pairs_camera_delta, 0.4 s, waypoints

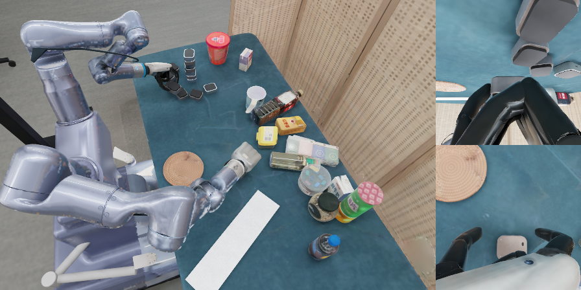R 58 49 937, -37 19 91, 66 -63 40, 72, tips 7 84 131, -2 143 145, -13 80 91, -31 83 85, -46 81 73. L -202 -257 1138, 56 73 40, 60 -68 41, 46, tips 13 93 120, 31 132 139, 33 73 86, 42 80 64, 57 79 56. Camera 907, 0 -53 -85

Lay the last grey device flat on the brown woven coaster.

R: position x=+18 y=+21 z=+10 rotation rx=-1.8 ry=+2.3 rz=-1.1 grip=+8 thumb thumb_x=+0 thumb_y=+0 thumb_z=+0 index index_x=+0 index_y=-1 index_z=+0 | L: position x=-57 y=-86 z=+64 rotation rx=+0.1 ry=-0.9 rz=-0.6 grip=-20 thumb thumb_x=+0 thumb_y=+0 thumb_z=+0 index index_x=+0 index_y=-1 index_z=+0
